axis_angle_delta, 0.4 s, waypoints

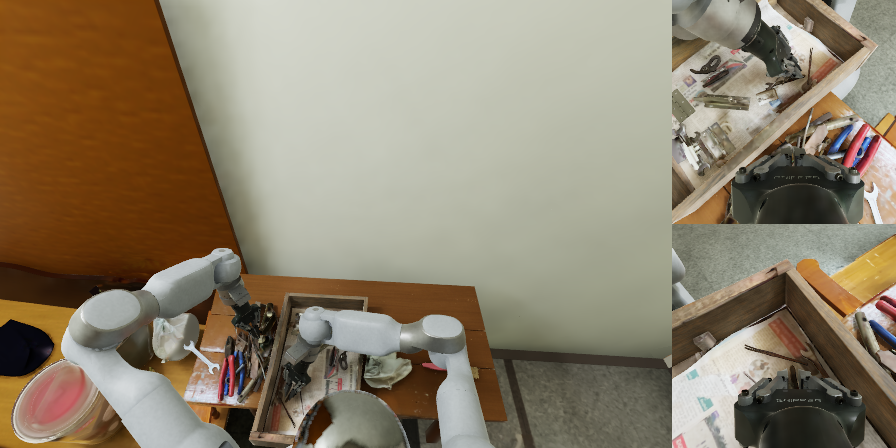R 273 183 28, -43 30 -85, 58 81 0, 14. L 414 292 136, -26 -26 -93, -72 70 0, 4. Camera -49 13 1200, 68 4 -74, 6 -100 0

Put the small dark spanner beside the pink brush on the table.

right position: -0.2 0.2 -0.9; rotation: 0.55 0.82 -0.14 0.3; gripper: 1.3
left position: 0.0 -0.1 0.0; rotation: -0.53 -0.09 0.84 0.1; gripper: 0.4
